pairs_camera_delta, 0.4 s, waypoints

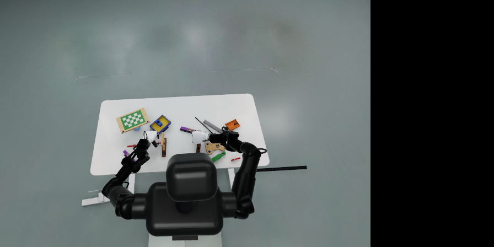R 94 120 1384, 1 47 88, -100 -8 5, 24, tips -45 122 184, -48 169 203, -49 123 148, -68 130 138, -88 137 128. L -182 117 1363, 52 37 77, -4 -89 46, 30, tips 36 111 189, 39 178 200, 43 125 148, 65 130 140, 85 134 133. Camera 1309, 0 -47 -88

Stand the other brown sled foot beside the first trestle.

R: position x=+0 y=-9 z=+6 rotation rx=-0.1 ry=-2.3 rz=-4.5 grip=-24 | L: position x=+0 y=+0 z=+0 rotation rx=+0.0 ry=-0.1 rz=+0.0 grip=+6 thumb thumb_x=+0 thumb_y=+1 thumb_z=+0 index index_x=+0 index_y=+0 index_z=+0
